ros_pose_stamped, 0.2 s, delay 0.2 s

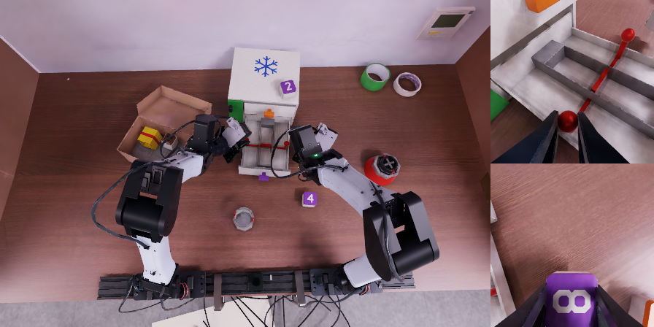R 375 -191 68, 50 -29 -81, -52 -85 -1, 40. L 433 26 56, 42 -74 -53, -88 -48 -2, 17. Camera 29 34 894, 36 -1 -93, -2 -100 0
right_pose: {position: {x: 0.3746, y: -0.1915, z: 0.0685}, orientation: {x: 0.916, y: -0.260, z: 0.296, w: 0.077}}
right_gripper: {position: 0.0399}
left_pose: {position: {x: 0.4326, y: 0.0264, z: 0.0565}, orientation: {x: 0.748, y: -0.451, z: 0.423, w: 0.239}}
left_gripper: {position: 0.0168}

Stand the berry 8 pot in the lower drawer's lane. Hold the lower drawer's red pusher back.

right_pose: {position: {x: 0.4051, y: -0.1420, z: 0.1127}, orientation: {x: 0.931, y: -0.179, z: 0.314, w: 0.043}}
right_gripper: {position: 0.0196}
left_pose: {position: {x: 0.4718, y: 0.0217, z: 0.0559}, orientation: {x: 0.795, y: -0.281, z: 0.467, w: 0.264}}
left_gripper: {position: 0.0000}
